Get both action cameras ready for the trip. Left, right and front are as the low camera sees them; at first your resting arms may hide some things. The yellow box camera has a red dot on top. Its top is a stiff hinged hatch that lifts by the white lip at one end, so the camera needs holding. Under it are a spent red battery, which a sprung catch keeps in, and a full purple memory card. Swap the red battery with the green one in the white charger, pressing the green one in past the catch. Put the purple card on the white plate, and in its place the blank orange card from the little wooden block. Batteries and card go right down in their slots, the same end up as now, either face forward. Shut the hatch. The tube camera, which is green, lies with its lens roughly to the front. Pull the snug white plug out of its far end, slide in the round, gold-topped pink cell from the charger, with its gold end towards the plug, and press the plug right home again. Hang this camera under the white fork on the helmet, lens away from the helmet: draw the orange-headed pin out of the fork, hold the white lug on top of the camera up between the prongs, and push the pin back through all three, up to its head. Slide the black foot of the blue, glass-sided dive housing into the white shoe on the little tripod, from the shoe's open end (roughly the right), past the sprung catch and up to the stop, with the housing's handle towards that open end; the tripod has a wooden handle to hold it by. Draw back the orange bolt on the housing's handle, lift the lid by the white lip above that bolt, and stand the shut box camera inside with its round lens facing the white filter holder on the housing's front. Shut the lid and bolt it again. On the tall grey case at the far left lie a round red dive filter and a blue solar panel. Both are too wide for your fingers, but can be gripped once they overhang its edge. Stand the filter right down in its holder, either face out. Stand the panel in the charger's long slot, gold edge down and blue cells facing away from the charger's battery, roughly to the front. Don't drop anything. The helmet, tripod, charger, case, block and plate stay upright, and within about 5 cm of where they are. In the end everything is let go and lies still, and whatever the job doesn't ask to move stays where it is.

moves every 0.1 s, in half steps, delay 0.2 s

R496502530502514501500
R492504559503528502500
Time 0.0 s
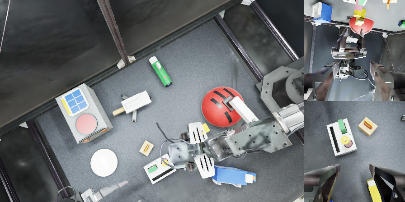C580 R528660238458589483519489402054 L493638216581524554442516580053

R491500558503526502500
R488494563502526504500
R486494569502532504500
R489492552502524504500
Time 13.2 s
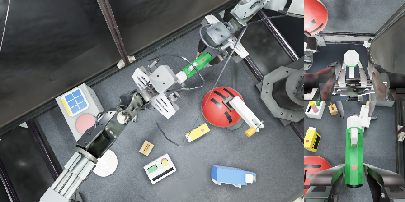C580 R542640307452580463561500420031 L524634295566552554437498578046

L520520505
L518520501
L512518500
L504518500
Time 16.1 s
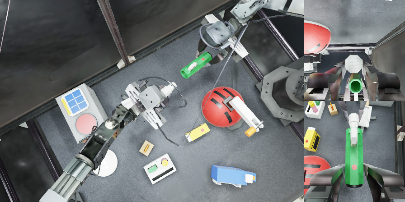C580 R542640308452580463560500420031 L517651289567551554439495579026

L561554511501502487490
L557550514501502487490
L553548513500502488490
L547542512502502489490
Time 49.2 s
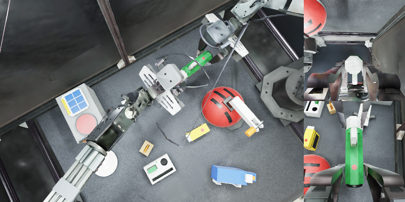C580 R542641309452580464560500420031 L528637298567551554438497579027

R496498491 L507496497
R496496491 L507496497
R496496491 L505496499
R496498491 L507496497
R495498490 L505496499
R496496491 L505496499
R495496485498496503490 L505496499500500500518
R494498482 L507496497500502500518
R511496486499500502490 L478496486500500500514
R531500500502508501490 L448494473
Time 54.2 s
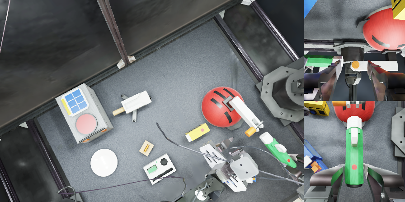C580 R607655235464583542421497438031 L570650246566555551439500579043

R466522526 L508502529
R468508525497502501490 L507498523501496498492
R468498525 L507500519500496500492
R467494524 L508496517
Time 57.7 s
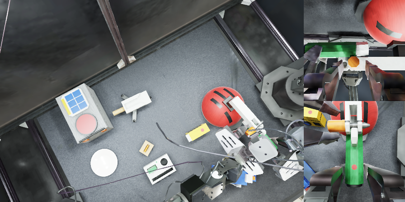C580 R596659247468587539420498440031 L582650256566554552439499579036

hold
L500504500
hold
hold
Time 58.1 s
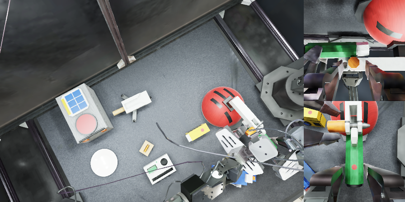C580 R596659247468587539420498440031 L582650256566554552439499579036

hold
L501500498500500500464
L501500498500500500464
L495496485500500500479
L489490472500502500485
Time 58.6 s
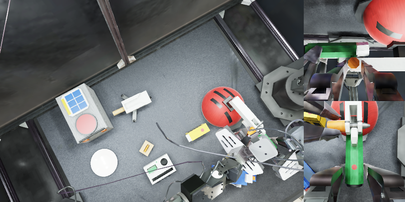C580 R596659247469587539420498440031 L582650256566554552439499579021

L487490471500504500485
L483492471500502500485
L483492471
L484492469
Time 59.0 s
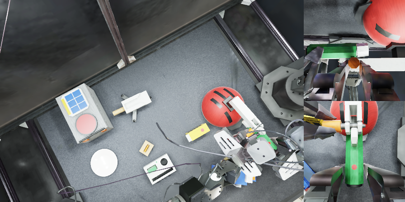C580 R596659247469587539420498440031 L581650255566554552438499579016

L487494476
L488494481
L487498483
L484498483
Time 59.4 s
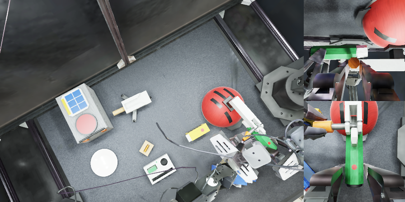C580 R596659247469587539420498440031 L578650253566554552438499579016

L483500485500500500490
L487498487
L489498491
L493496493
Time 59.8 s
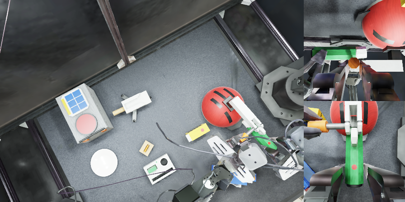C580 R596659247469587539420498440031 L576651251566554552438500579016

L494496494
L495496492
L495494492
L497496493
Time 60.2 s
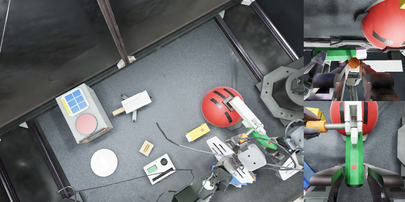C580 R596659247469587539420498440031 L576651251566554552438499579016

L499496495
L499496497
L501496498
L502498497
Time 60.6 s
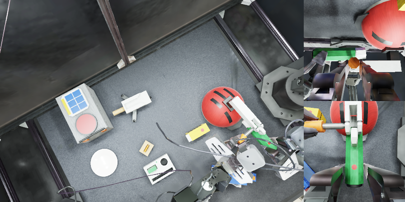C580 R596659247469587539420498440032 L575651251566554552438499579016

L500498500
hold
hold
hold
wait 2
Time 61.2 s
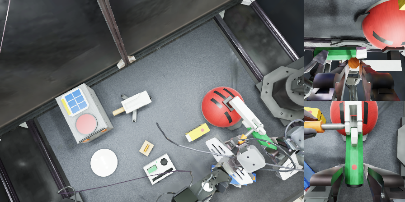C580 R596659247469587539420498440032 L575650250566554552438500579016

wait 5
R496500502
R491500506501500498490
R490500513
R490498513
R491498511
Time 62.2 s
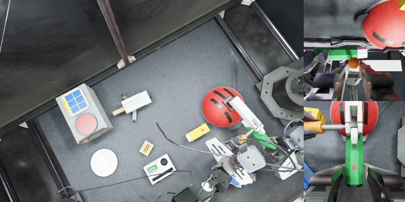C580 R595659248469587539420499440032 L575650250566554552438499579016

R488496512498500499490
R487496513
R489496510
R494498506
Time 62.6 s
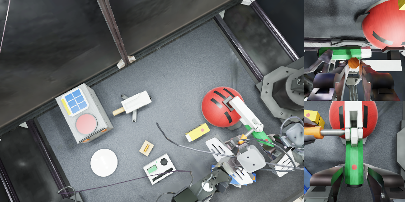C580 R594659250470587540420500440031 L575650250566554552438499579016

R496498502
hold
R497496501
R497496501
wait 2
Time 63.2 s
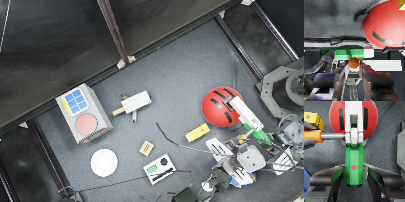C580 R593659251470587540420500441031 L575650250566554552438499579016

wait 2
L503502507500498500507
L505502510
L507504516
L506510518
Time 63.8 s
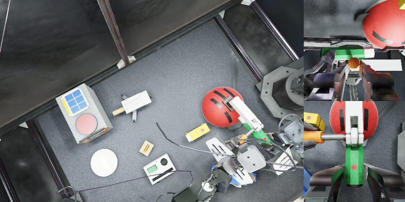C580 R593659251470587539420499440031 L575650250566554552438499579016

L505516519
L506516520
L511514521
L511514521
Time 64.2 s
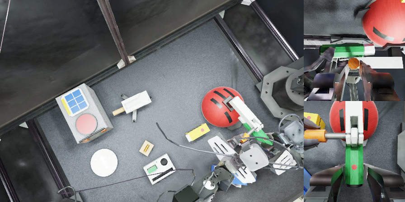C580 R593659251470587539420499440031 L576649252567553552438499579016

L510516522
L508518521
L508518521
L511516521
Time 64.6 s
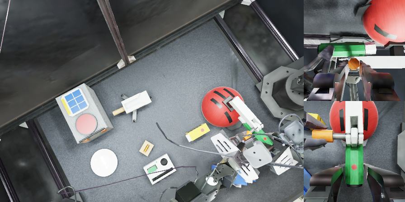C580 R593659251470587539420499440031 L579649254567553552439500579016

L510516522
L508516521
L510514522
L512512523
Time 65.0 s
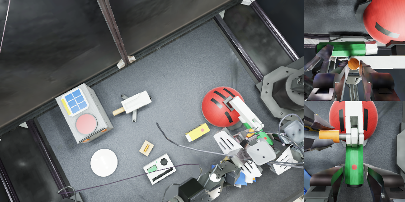C580 R593659251471587540419500441031 L581649255567553552439499579016

L509512524
L504508512
L501506505
L502504501
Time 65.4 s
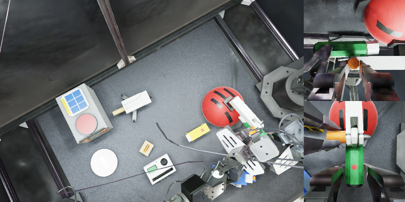C580 R593659251470587540420500441031 L583650256566553552438499579016

L503506499
L501504503
L502506501
L502506501
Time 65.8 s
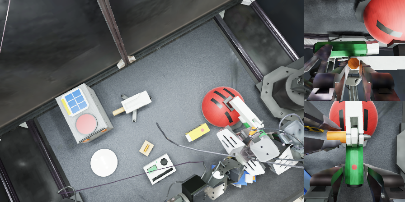C580 R593659251470587540420500441031 L583650256566554553438499579016

L502506501
L502506501
L502506501
L502504501
L502504501
L499514506499500502520
R501502498 L494522513498498503520
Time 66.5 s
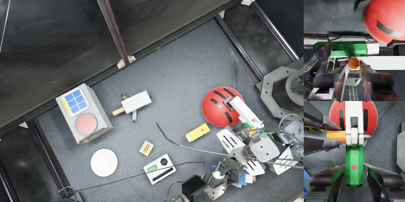C580 R593659251470587540420500441031 L583650256566554553438499578016

R503506502508500502490 L487514499499500502513
R505512503516498505490 L482500484
R503512499516498508490 L476498474
R500506496514498508490 L473492472
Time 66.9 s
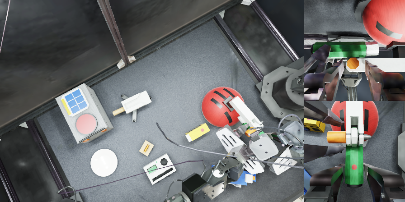C580 R592659251469586541420500440031 L582651257566554553438500578035

R501504494509500505519 L469498470
R503502495503500502519 L466498468501502503500
R505500496502500501516 L459498475501500510500
R505500499 L453498481501498514500
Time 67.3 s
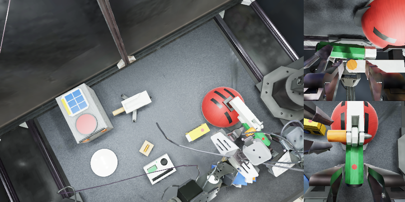C580 R592660251465581547421501439040 L578651254565554553437500578036

R514476485500500500500 L450500490500496516500
R523450474497500501500 L450502498498496515500
R525442471 L457502502498496515500
R504442498497486501500 L453502500495496516500
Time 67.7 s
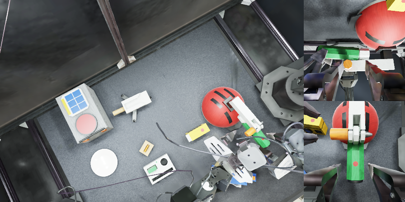C580 R593658249464581547421500439049 L572650252561558554436495577036

R480444525502474501500 L447502498494496517500
R461446537503464502500 L443504498494496517500
R453452546503462502500 L443502498491498518500
R450458547502462504500 L444504496491500518500
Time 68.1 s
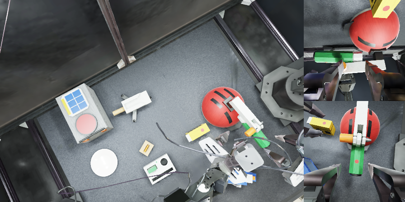C580 R593648248458581542428499430049 L566649252555563554436490576036

R449458546501462505500 L442504495490498517500
R449460546501460505500 L443504493488500516500
R448464548503460507500 L443506493487500518500
R444470546502462508500 L445506494486502515500
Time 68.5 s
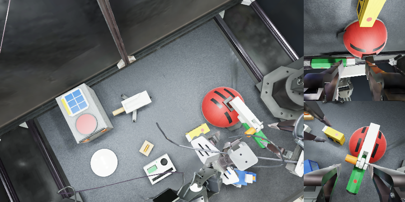C580 R585640254449579532446499416049 L559648251550570552437487577036

R442478545503462511500 L445506494486502515500
R438486544502464515500 L445506494484504514500
R435494542502464520500 L443508493483504513500
R432504538502468524500 L446508493483504513500
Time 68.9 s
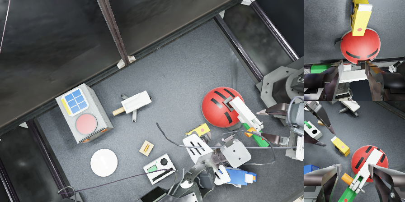C580 R574633262437575517472498404049 L550647251544578546441487579036

R431512536499470528500 L447508491482504510500
R433526534504472524500 L454508491483506508500
R433538534506474520500 L458510493484506507500
R442538526508478514500 L466512491485504505500
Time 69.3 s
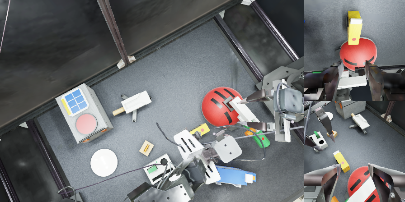C580 R562633269423564504492496400049 L542646250540583537445490583036

R443540524505478510500 L471516494486504503500
R438538525506478509500 L476520497486504503500
R434540532506478509500 L477522500485504505500
R434536532502474508500 L489526503488504504500
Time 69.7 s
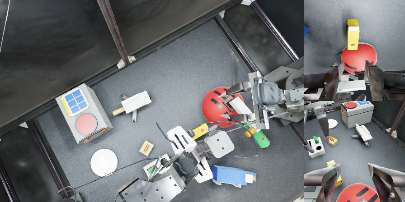C580 R551638274417556495507501400049 L538646250540586530448494585036

R431530528498470508500 L501530510489504503500
R434522528497472510500 L506538509490504505500
R432520524490468513500 L519540507492502505510
R431522521484466514500 L532544505495502501510
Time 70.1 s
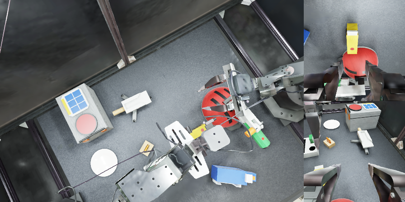C580 R539644280416552483523505403049 L537649252540588525450498587036

R430528516481466516500 L534546506495502501506
R431534505480466518500 L533546508
R439538481479470520500 L526542504
R445540467479474522500 L521540501
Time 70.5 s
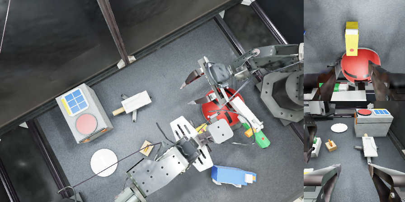C580 R528651283419545462543502410049 L541654254539589523450500587046

R456532468483482520500 L515534498
R460530466483484520500 L513532494
R459534459483484520500 L510530495
R461534457483484520500 L509530494
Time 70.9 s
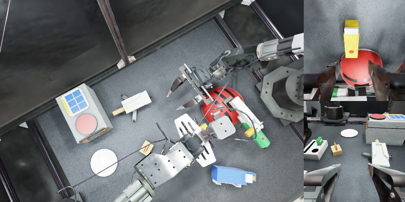C580 R520659278423534446557499418049 L544658256539589523450500587046

R471536466488488516500 L509530494
R479536480490494513500 L509528494
R484530488492498509500 L507528493
R487522490493498507500 L506522494
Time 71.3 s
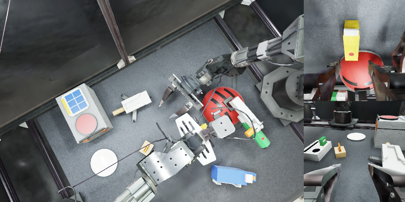C580 R514667272426522436565499424049 L545661257539589523450500587046

R492514498496500507500 L505520491
R496510500 L502520492
R497506505 L501518491
R497504505 L502520489
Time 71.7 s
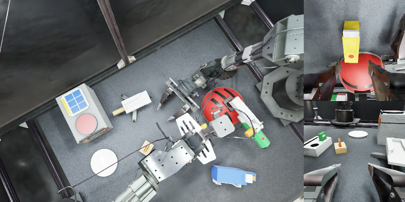C580 R513675270428519434567498426049 L546663257539589523450500587046

R496502507 L500522488
R496500507500504504500 L498524487
R498502508500504504500 L499522486
R498496508500504504500 L498522487
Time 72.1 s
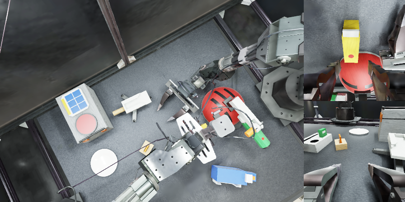C580 R513678269428519433568498427049 L546664258540589523450500587046

R495492509498504503500 L497522486
R495488509498504503500 L497520486
R495486509498504503500 L497520486
R495486509498504503500 L497520486
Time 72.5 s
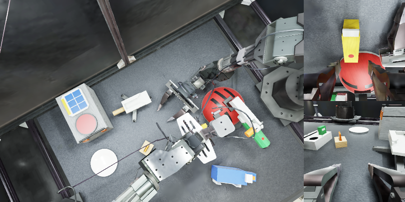C580 R513680270428519433568499426049 L547664258540589523450500587046

R495486509498504503500 L496518488
R496488507 L497510493
R497490505 L498508496
R499492502
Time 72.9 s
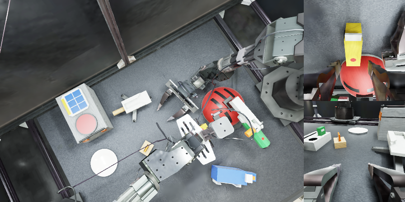C580 R513679270427518434567499426049 L546666256539589522451500587046

R499492502
R500494500
R500496500
hold
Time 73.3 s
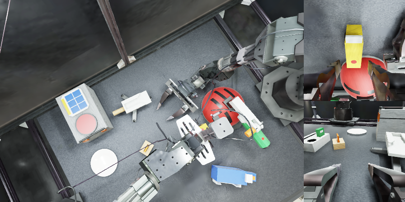C580 R513678271427517434566499425049 L546667256539590521451501587046

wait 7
L500508500502502501500
L500516500
L500522500
L501514498
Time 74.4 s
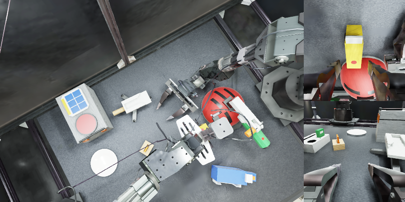C580 R513678271426517434566499425049 L546667256539590521451500587046

L500514500
L500516500
L501518498
L500520500
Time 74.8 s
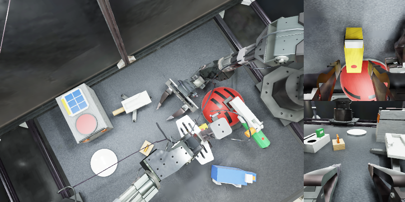C580 R513678271426517434566499425049 L546670256539590522451500587046

L500512500
L500506500
hold
hold
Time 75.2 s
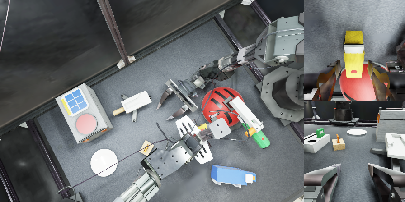C580 R513678271426517434566499425049 L546672256539590522451500587046

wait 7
L500500500501500498460
L500500500501500498460
L500498500500500500468
L498500499500500500471
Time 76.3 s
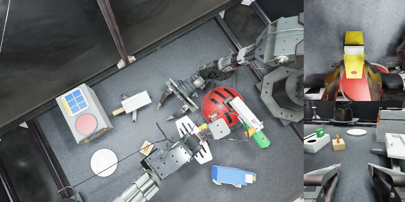C580 R513678271426517434566499425049 L546673256539590522452500587032

L498498499500500500471
L498498499500500500471
R502502497 L502468501
R502504492 L502438504502500497490
R505508489499498502500 L506410506505500496490
R503508490 L512412512507498493490
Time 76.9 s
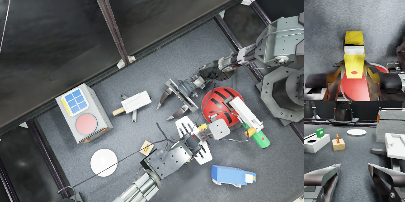C580 R513678271426517435566499425049 L546672255538590521452500588029

R505510489 L483428520506494494490
R503512490 L457442525503490495490
R503512490 L437448530502488497490
R503512490 L422462537502484497490
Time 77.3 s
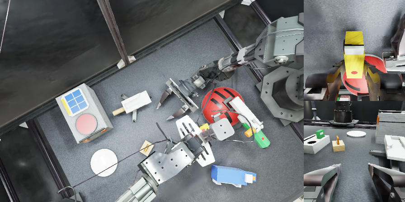C580 R512677271426515435566500425049 L544663255538590522451499587029

R503512490 L419472537502484497490
R504510493 L422476532502486497490
R502506497 L422480532502486497490
L421482529502486497490
